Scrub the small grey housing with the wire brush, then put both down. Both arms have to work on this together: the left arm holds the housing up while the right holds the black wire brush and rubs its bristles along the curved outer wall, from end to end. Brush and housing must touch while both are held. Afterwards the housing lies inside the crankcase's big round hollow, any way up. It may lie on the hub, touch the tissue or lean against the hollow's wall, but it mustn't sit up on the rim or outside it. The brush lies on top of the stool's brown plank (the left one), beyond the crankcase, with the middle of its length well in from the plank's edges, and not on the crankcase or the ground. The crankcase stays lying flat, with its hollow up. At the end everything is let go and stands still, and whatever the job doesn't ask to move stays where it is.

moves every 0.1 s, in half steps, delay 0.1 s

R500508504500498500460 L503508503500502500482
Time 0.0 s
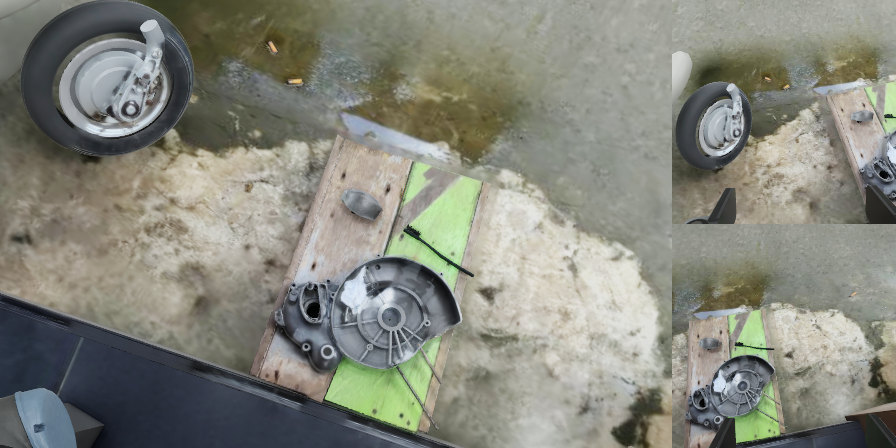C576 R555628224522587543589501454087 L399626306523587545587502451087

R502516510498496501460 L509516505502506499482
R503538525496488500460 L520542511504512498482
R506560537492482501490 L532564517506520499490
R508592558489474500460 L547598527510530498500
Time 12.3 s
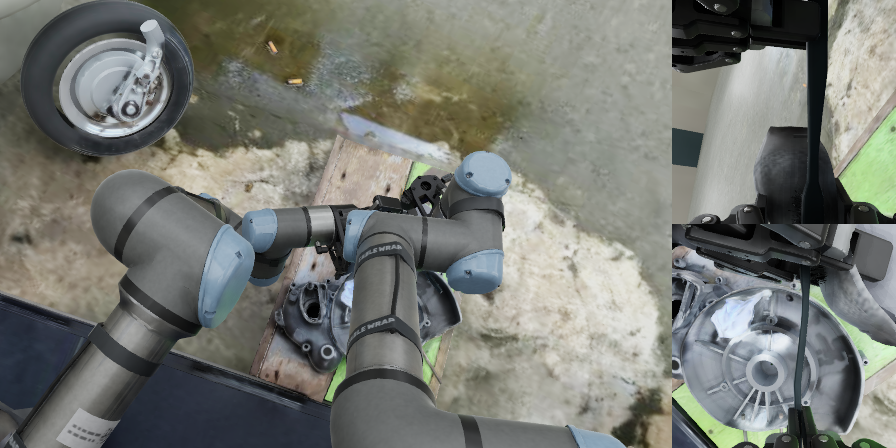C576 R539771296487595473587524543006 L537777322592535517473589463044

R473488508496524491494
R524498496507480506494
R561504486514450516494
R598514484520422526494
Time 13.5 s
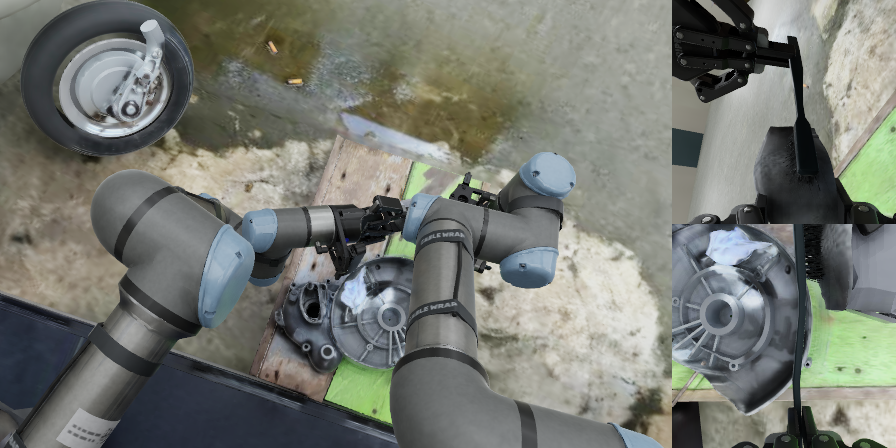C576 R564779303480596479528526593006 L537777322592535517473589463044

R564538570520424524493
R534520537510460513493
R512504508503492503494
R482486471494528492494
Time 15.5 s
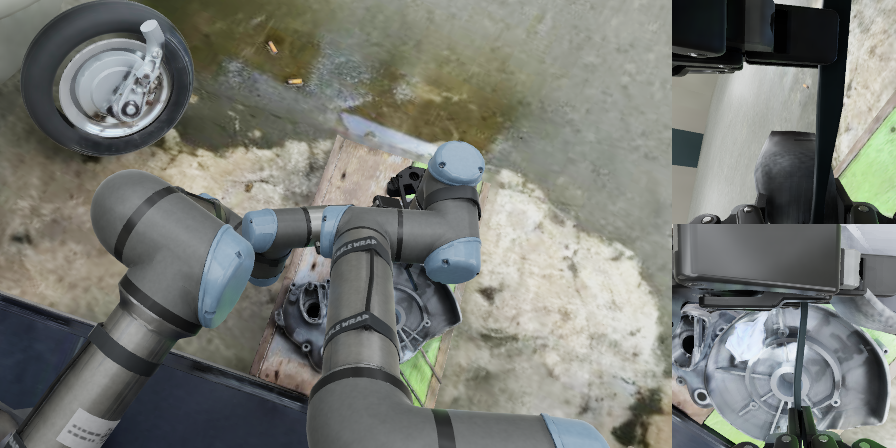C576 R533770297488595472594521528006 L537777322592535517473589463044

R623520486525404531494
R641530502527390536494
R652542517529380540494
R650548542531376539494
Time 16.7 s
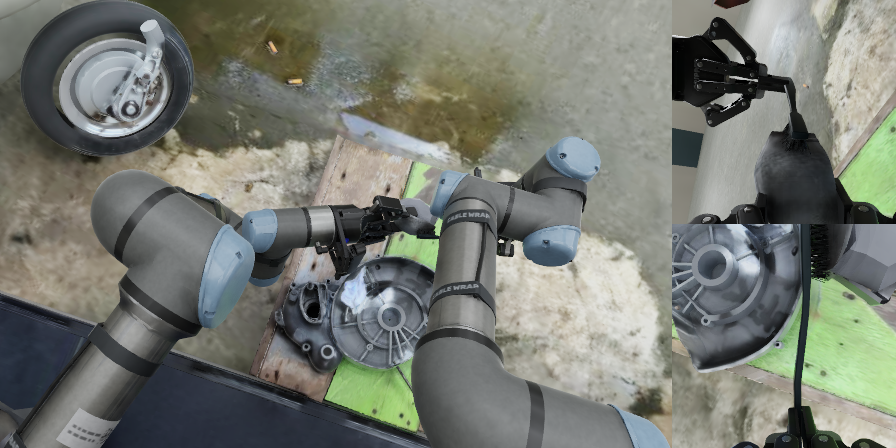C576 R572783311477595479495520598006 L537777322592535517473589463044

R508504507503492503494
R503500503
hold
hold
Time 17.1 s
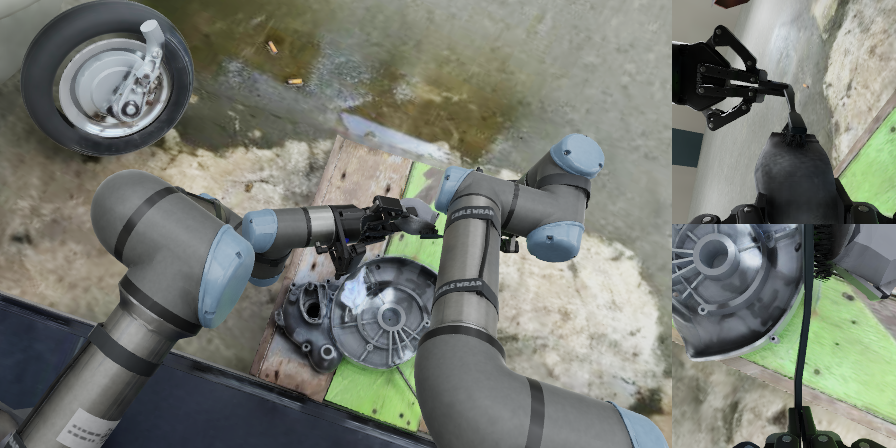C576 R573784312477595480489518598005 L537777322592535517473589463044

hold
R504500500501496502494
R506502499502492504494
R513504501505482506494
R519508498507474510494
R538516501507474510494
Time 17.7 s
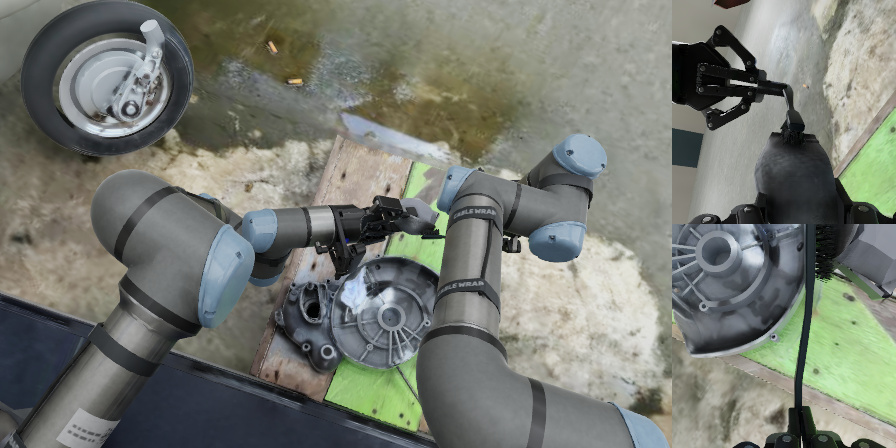C576 R574784312476595480486517597005 L537777322592535517473589463044

R555520501506478508494
R578524498504490505494 L500502496498500501490
R595526492502502504494 L502504490495502502490
R595516477501522502494 L505508472486504508490
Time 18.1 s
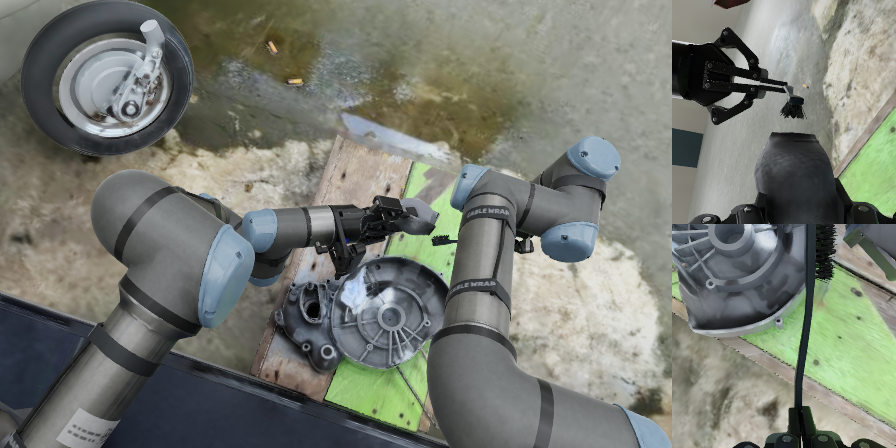C576 R580786313474595480476514596005 L537778322592535517473589463044

R589508464501536502494 L509510457479508512490
R574496456500546500494 L513516431466514517490
R561488451500552500494 L517520411458518523490
R549484454500548500494 L520524392447520528490
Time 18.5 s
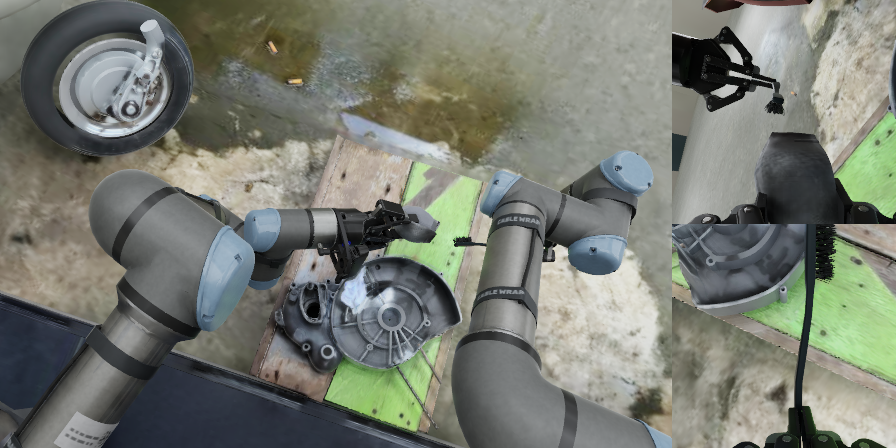C576 R591788309472594484488513598005 L538779318591540511468584457044

R539480460500544500494 L520526379441522531490
R530482469500534500494 L520530375440524532490
R521486478500526500494 L521534372440524532490
R513488485500516500494 L519548386447522528490
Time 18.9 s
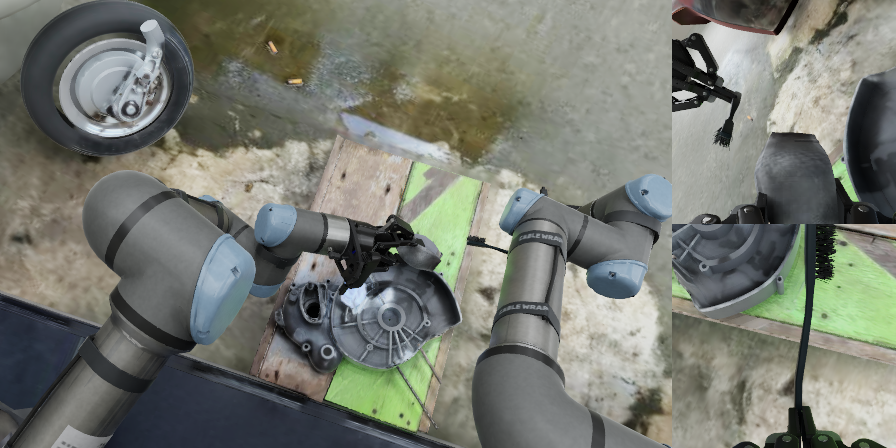C576 R596786304469594489507514599005 L540783304585552493454568442044

R507492492500510500494 L517562400452518526490
R505494496 L512580429466512517490
R504494498 L509596452477508512490
R502496499 L504600470486506508490
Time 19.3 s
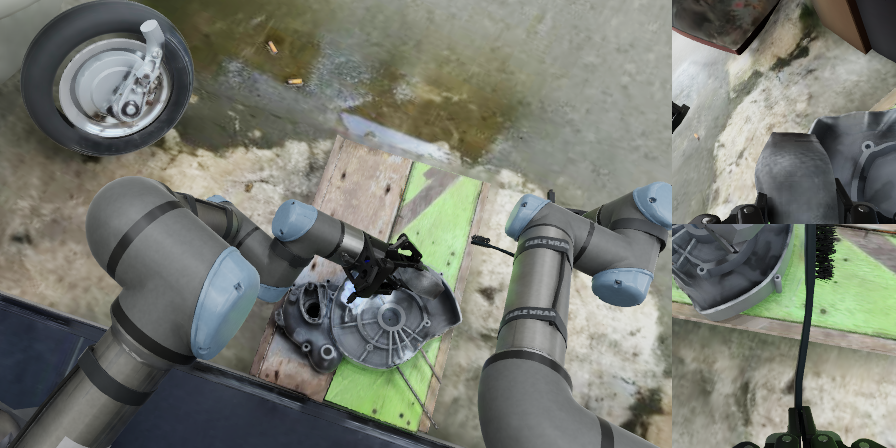C576 R597786303468594491512514598005 L542789292578557475443550435044

R500496500 L501598482493504503490
R500496500 L500582489
R500496500 L499568494
R501496502 L500552496
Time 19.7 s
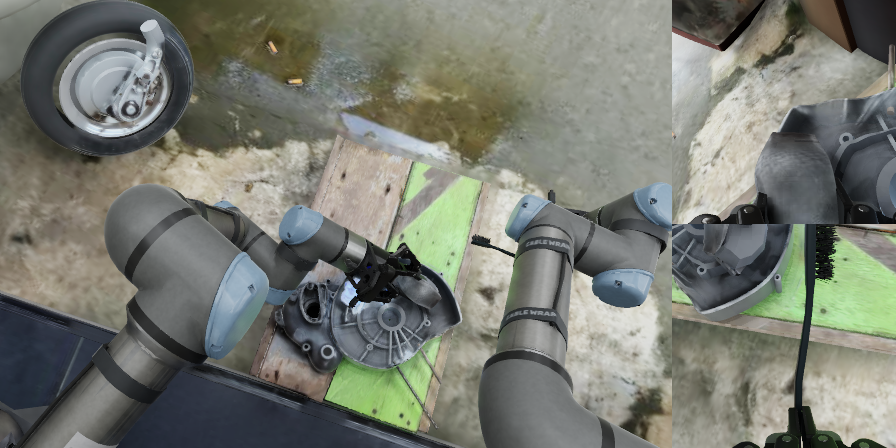C576 R597786302468594491512514598005 L542800290577558471441546434044

R501496502 L501542497
R501496502 L501528497
R501496502 L499518498
R501496502 L499512498
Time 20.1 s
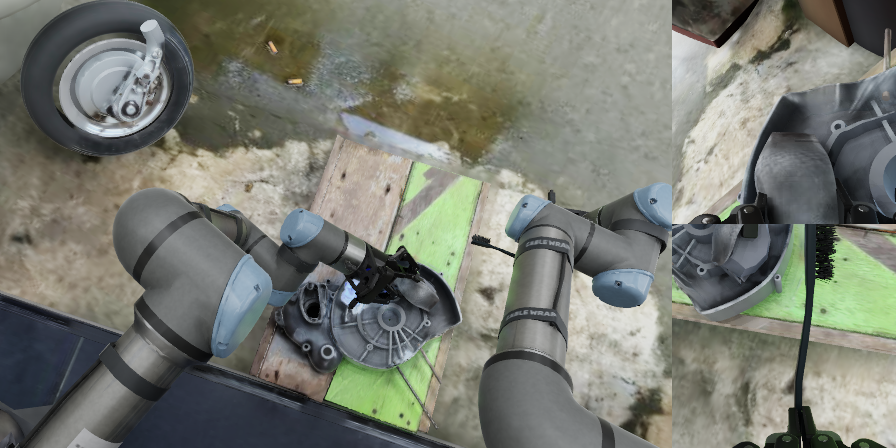C576 R597786302468594491512514598005 L542806290576558471441546434044

R501496502 L499506498
L499504498
L501504497
hold
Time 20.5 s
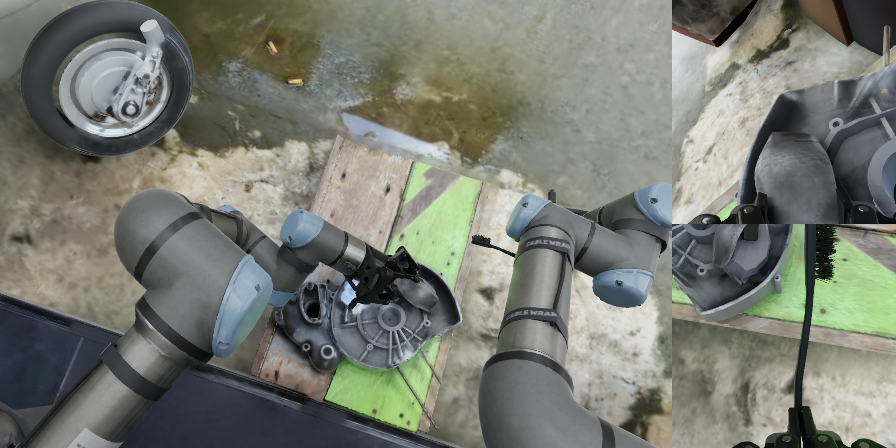C576 R597785302468594491512514598005 L542806290576558471441546434044

hold
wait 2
L499502498500500500514
L497500499500500500513
L497498499500500500513
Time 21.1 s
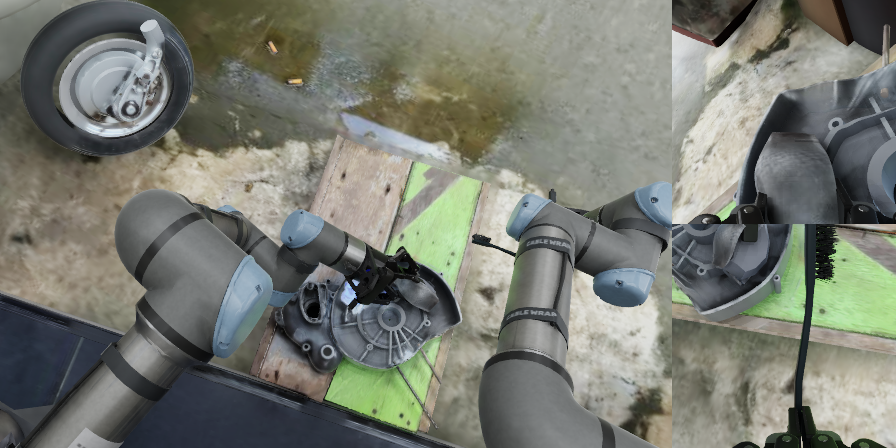C576 R597785303468594491512514598005 L543807290577558471441546434044

L496498502500500500513
R492502501 L488492503500500500508
R485504505499504498494 L479484507
R461508515498510495494 L455466518
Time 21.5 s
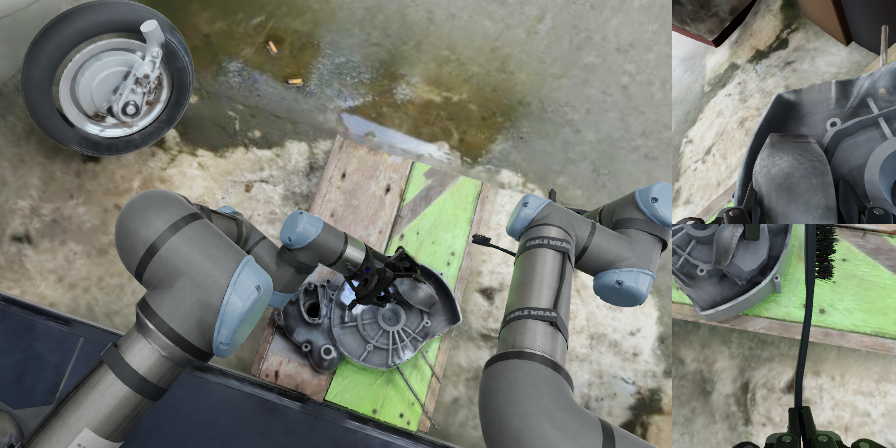C576 R597785303469594491512514598005 L542807289576558471441546434057

R441510524497516493494 L434446528
R409514537493526490494 L410430538
R383518548492532486494 L389418546
R353524559490540483494 L363406555
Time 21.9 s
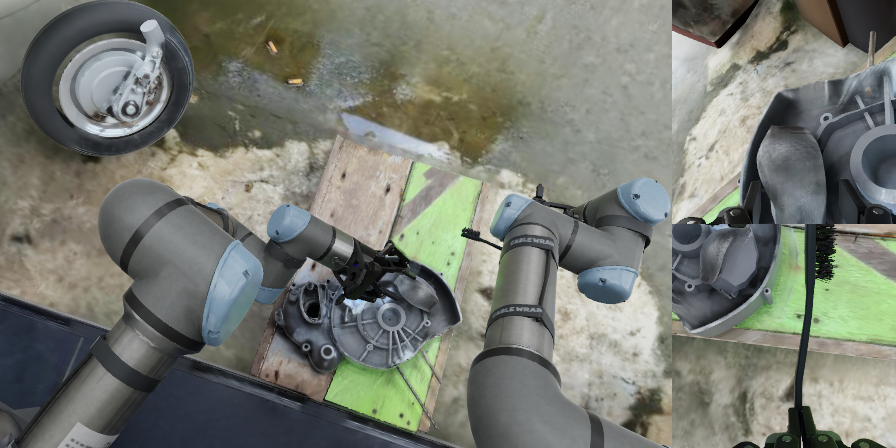C576 R590786305471595492519514597005 L535802292576558471441546434057

R333528568487546480494 L339398561
R319530575486552478494 L314390570
R309530577486554478494 L297384576
R305530579486556478494 L285378579
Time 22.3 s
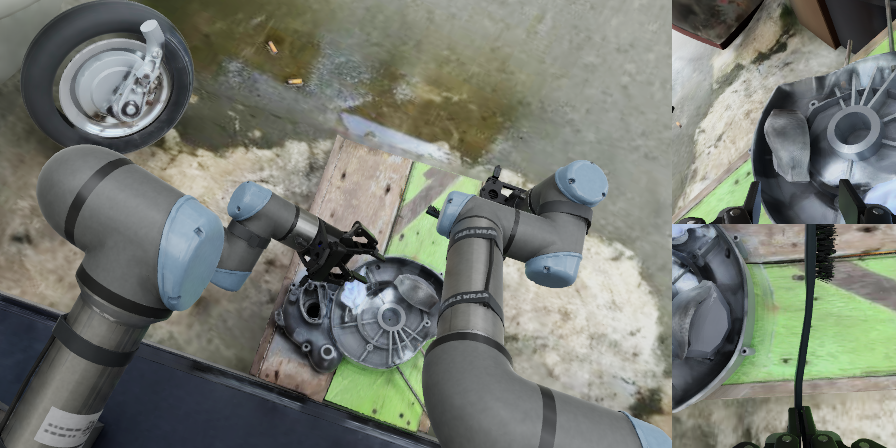C576 R572789313477597491538517591005 L517790299576558471440546434057

R303532580486556478494 L279376579
R303534578486556478494 L284378575
R304538575486554478494 L291382572
R312546574486552478494 L309394564
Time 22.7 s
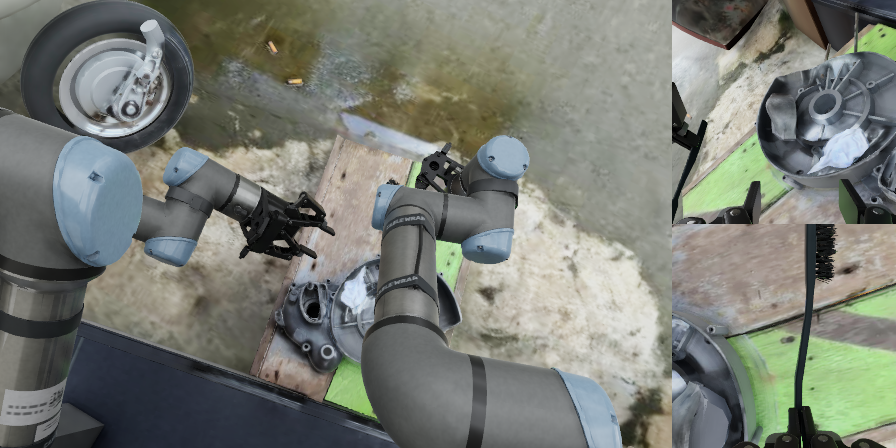C576 R548792323484598490559518579005 L491776310576558471440546434057

R322552571487550480494 L327406558
R348574557487542482494 L355420548
R371590549491536484494 L378432540
R409612532492524488494 L408448530
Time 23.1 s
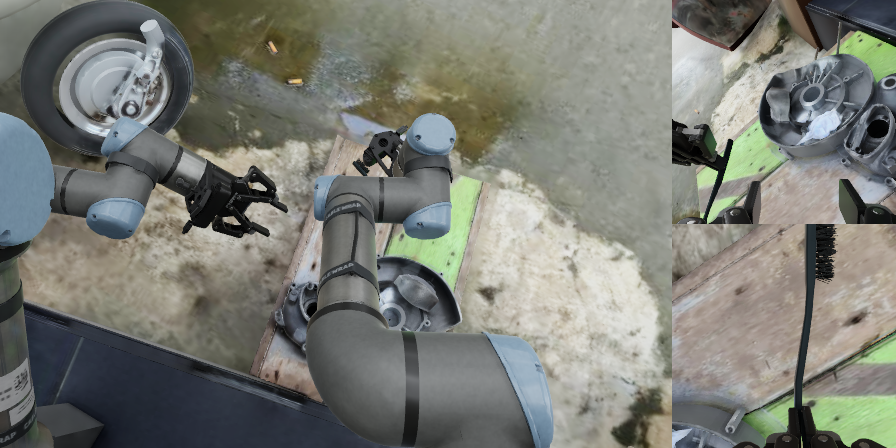C576 R527798332490599488575516564005 L470765317577557471441546434057

R441628520494516492494 L433462521
R467628508498510495494 L457476513
R483622501 L475486507
R491602500 L486492504
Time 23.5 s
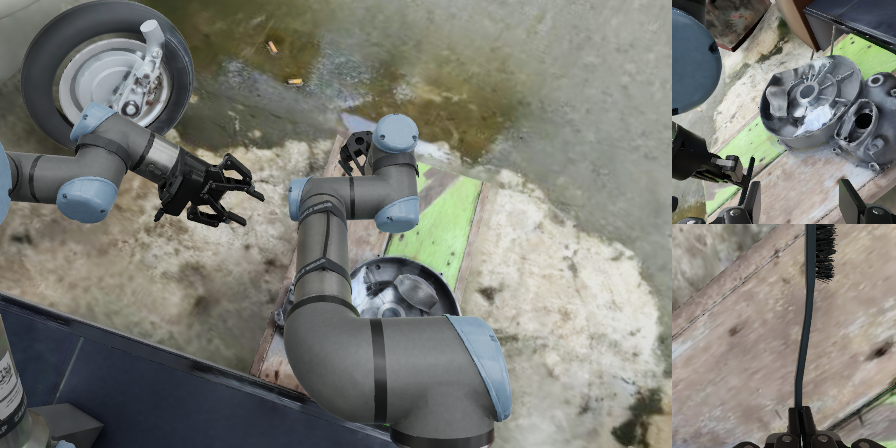C576 R519812336493599486581514557005 L461760320577557471441546434057

R495584498 L492494501
R497564497 L494496501
R498550496 L496496500
R498536496
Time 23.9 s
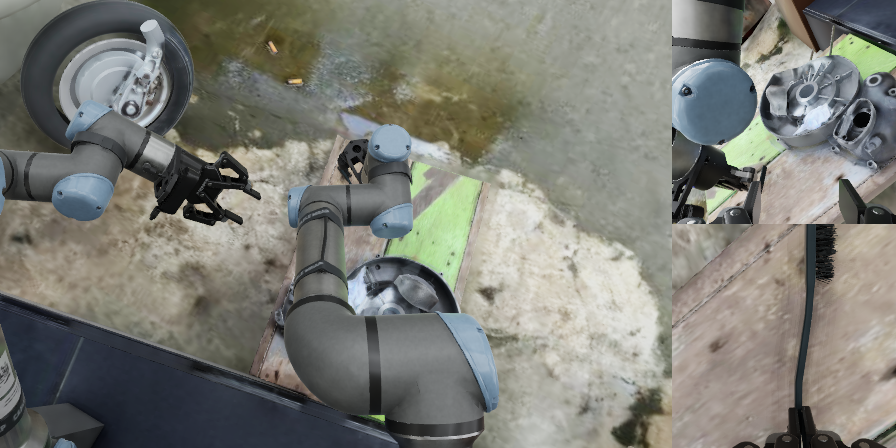C576 R518822336493599487582513556005 L460759321577557471441546434057

R501524497
R501516497
R501510497
R501508497
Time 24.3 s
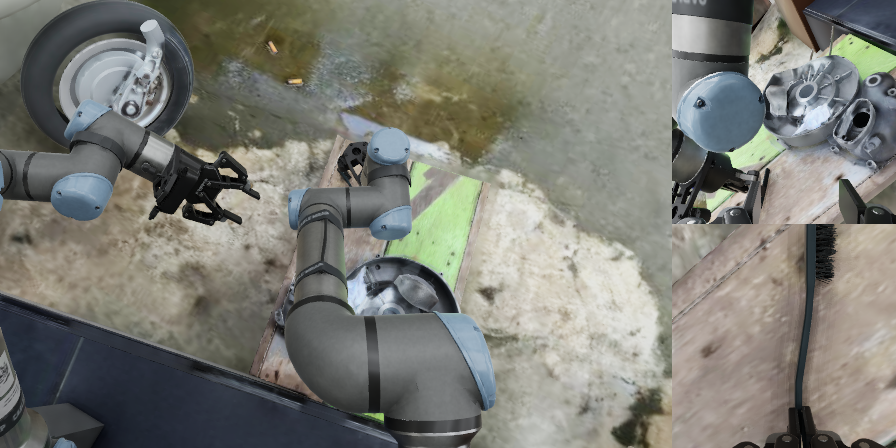C576 R518825336493599487582513556005 L460759321577557471441546434057

R500506496
R500506496
R498504496
R499504498
R500504496
R500504496
R499504498
R499504498
hold
R499502498498500501514
R499500498498500501514
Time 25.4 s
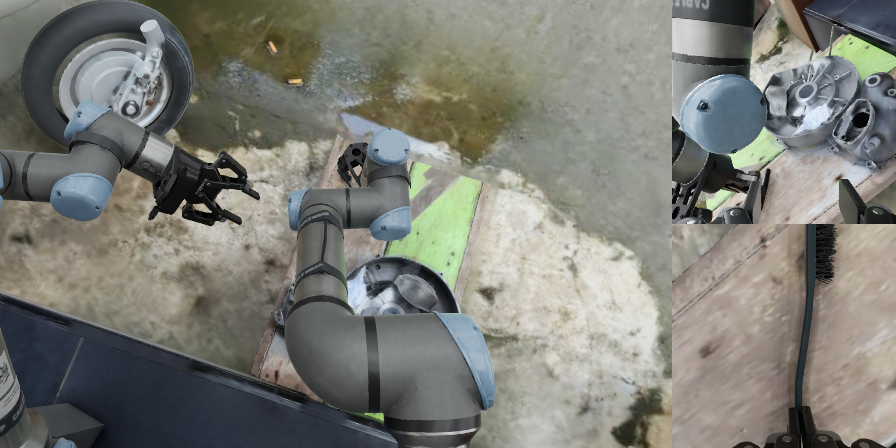C576 R518825336493599487582513556005 L460759320577557471441546434057

R499498498498500501514
R500498500500500500514
R502488499500500500507
R503480501
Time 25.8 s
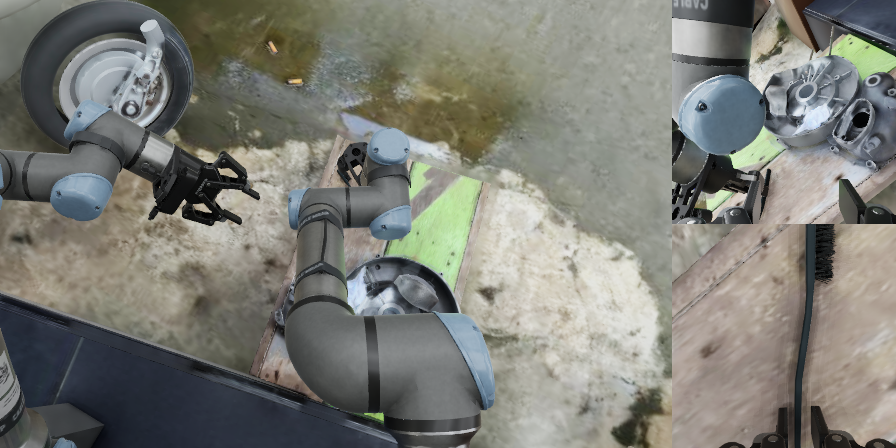C576 R518825336493599486582514556019 L460759320577557471441546434057

R508452503
R512424508
R535406495
R555394482
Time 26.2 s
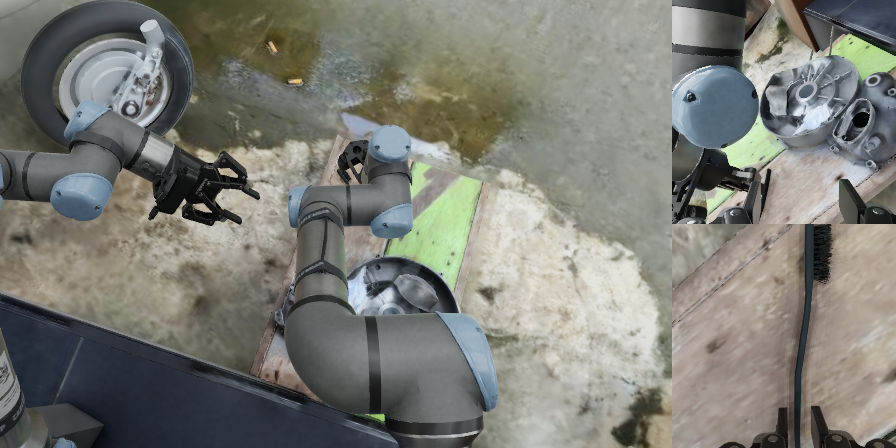C576 R518821336493599486582514556019 L460759321577557471441546434057

R590392457
R621392437
R637394423
R647398417
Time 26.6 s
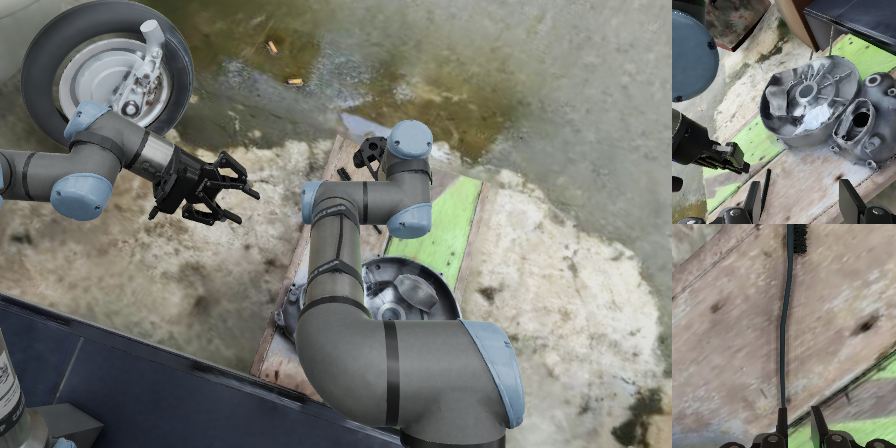C576 R528809332493599486582514556019 L460759321577557471441546434057

R639406418
R628414425
R609428436
R592438446
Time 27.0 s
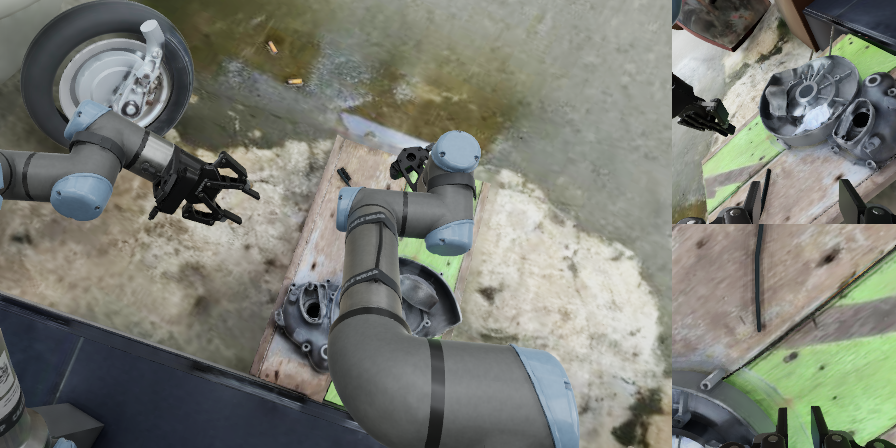C576 R544798322493599486582514556019 L460759320577557471441546434057

R570454460
R552464470
R533476481
R519484489
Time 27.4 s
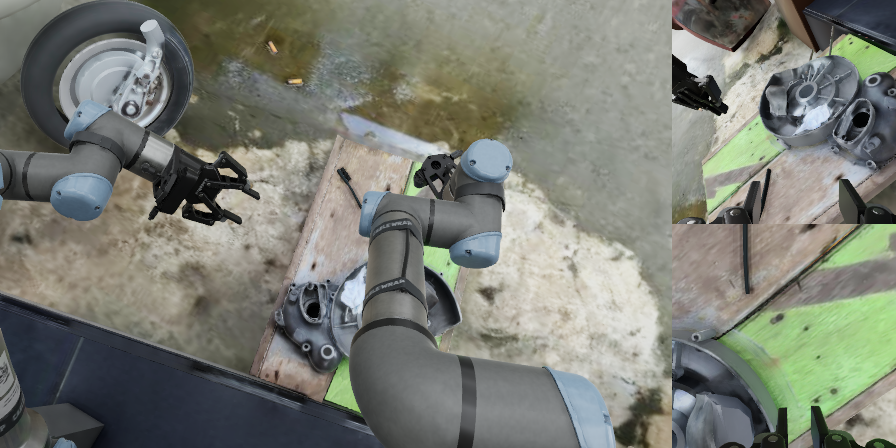C576 R553792317493599486582514556019 L460759321577557471441546434057

R510490493
R505494498
R504496498
hold
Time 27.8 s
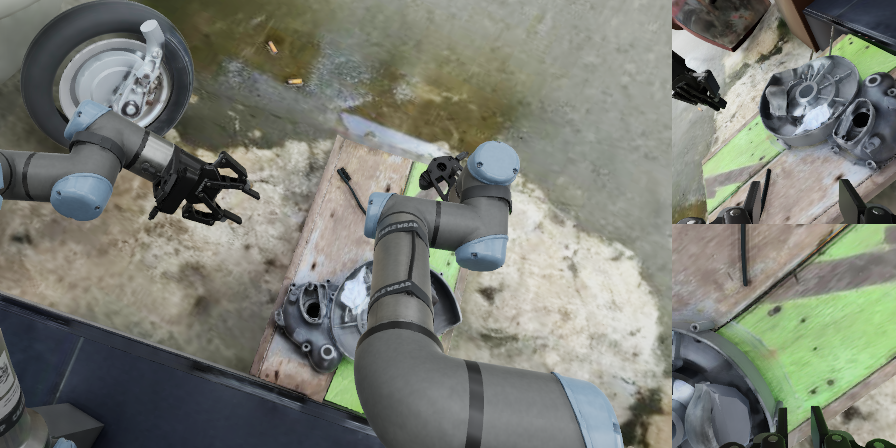C576 R555791316493599486582514556019 L460759321577557471441546434057

hold
hold
hold
hold
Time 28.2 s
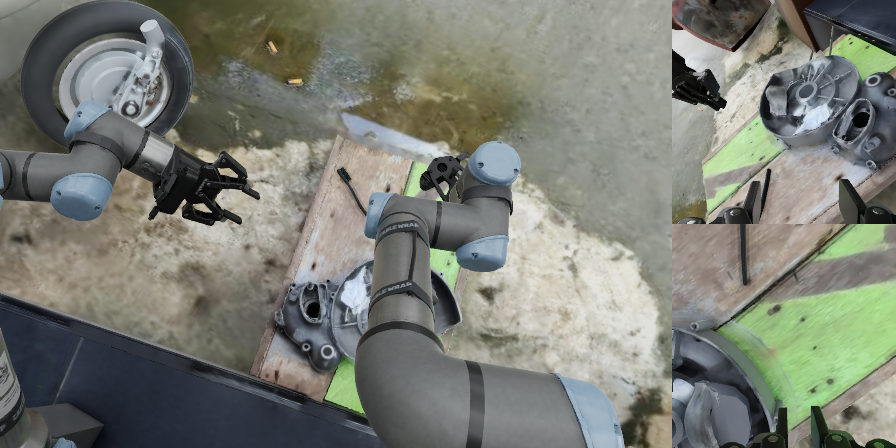C576 R555791316493599486582514556019 L460759321577557471441546434057

hold
hold
hold
hold
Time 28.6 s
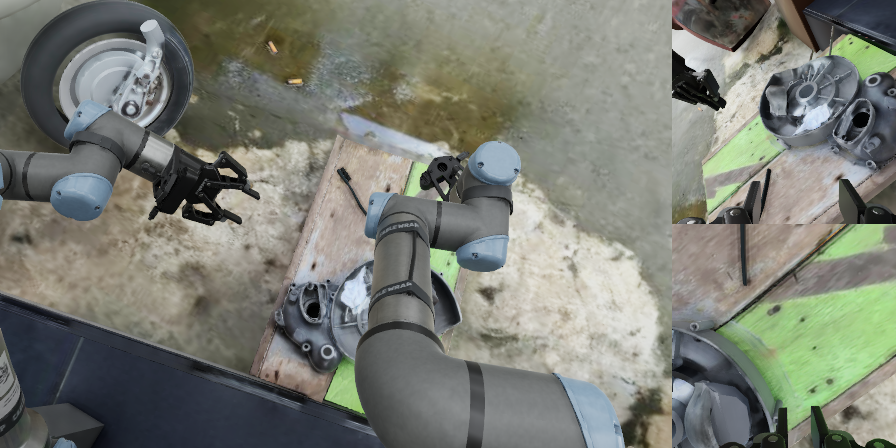C576 R555791316493599486582514556019 L460759321577557471441546434057

hold
hold
hold
hold
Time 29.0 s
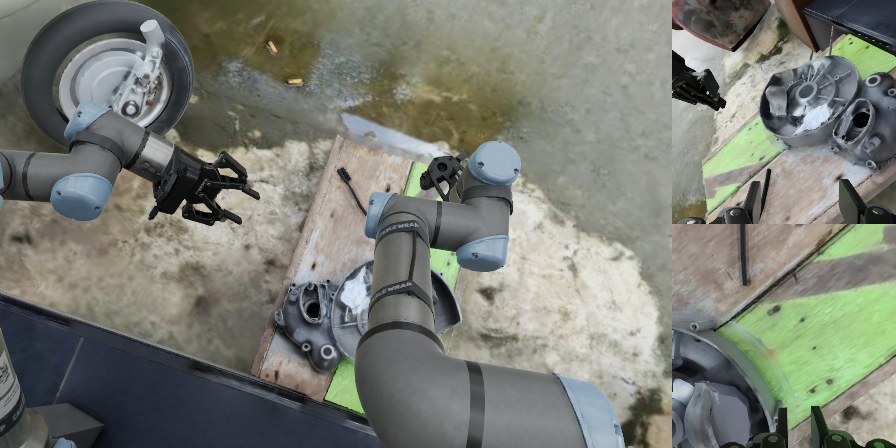C576 R555791316493599486582514556019 L460759320577557471441546434057

done
